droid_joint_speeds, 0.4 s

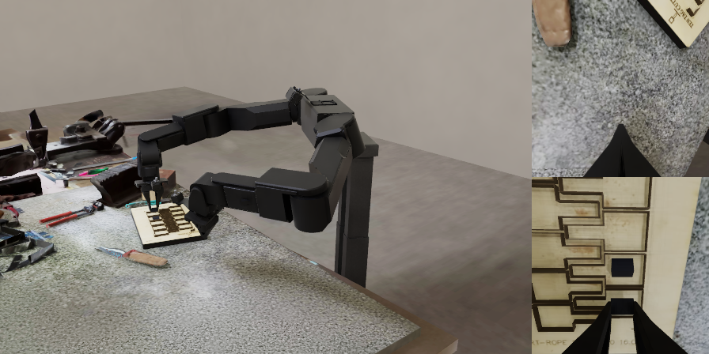R joints -81 11 89 -41 -58 71 53, 669 -61 49, -3 17 -99, 97 24 1, 20. L joints 69 -65 -77 106 93 1 -72, 506 271 98, 5 -32 -95, -59 -77 23, 0. Torso joints 20. Base. Camera 506 1672 775, -12 -93 -34, -99 12 0

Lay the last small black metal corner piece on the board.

[0.02, 0.00, -0.02, 0.02, 0.02, 0.01, -0.02, 1.00, 0.00, 0.00, 0.00, 0.00, 0.00, 0.00, 0.00, 1.00, 0.000, 0.000, 0.000, 0.000]
